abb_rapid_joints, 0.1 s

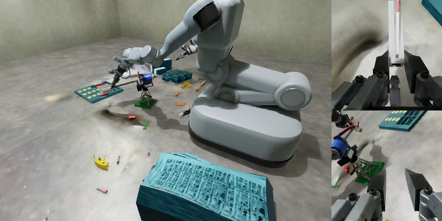R joints -11 7 -70 75 95 10 -53, 437 -405 299, 58 69 -43, 52 -72 -46, 25. L joints 12 -84 19 -40 -90 12 -67, 710 194 186, 42 37 -83, 67 -74 1, 17. Camera -277 1069 770, 41 -73 -54, -87 -49 1
T_ROB_R: MoveAbsJ [-10.6,7.2,-69.7,74.7,94.8,10.1,-53.0], vmax, fine, tool0;
T_ROB_R: g_MoveTo 24.8;
T_ROB_L: MoveAbsJ [11.8,-84.4,18.6,-39.9,-90.1,11.6,-67.3], vmax, fine, tool0;
T_ROB_L: g_MoveTo 16.9;

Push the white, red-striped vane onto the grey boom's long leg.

T_ROB_R: g_MoveTo 25.0;
T_ROB_L: MoveAbsJ [12.3,-84.2,18.4,-41.2,-90.2,11.2,-68.2], vmax, fine, tool0;
T_ROB_L: g_MoveTo 0.0;
